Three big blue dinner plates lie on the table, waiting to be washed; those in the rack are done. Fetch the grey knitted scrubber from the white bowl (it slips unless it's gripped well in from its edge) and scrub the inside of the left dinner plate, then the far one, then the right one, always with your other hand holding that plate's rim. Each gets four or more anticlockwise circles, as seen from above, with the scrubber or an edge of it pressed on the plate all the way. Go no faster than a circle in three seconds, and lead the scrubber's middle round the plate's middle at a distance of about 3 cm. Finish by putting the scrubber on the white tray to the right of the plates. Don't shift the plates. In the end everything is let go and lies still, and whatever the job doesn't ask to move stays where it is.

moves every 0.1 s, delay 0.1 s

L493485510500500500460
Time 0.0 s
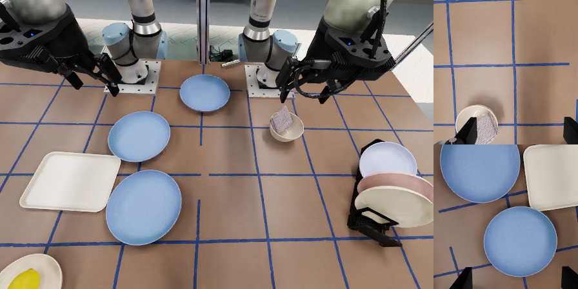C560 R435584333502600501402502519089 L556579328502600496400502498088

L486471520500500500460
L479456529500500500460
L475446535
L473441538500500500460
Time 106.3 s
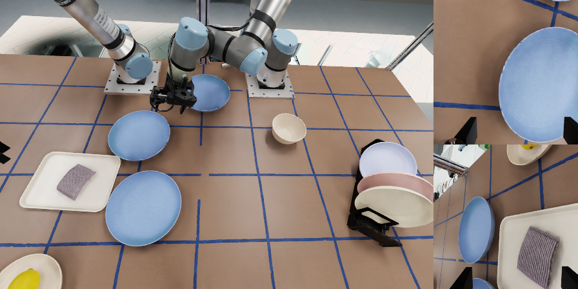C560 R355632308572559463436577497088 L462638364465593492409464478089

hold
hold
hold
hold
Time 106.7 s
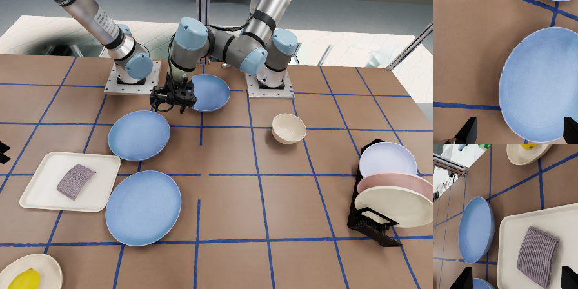C560 R355632308572559463436577497088 L462638364465593492409464478089

hold
hold
hold
hold
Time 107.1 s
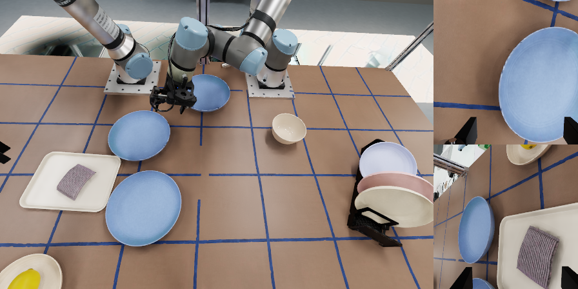C560 R355632308572559463436577498088 L462638364465593492409464478089

done
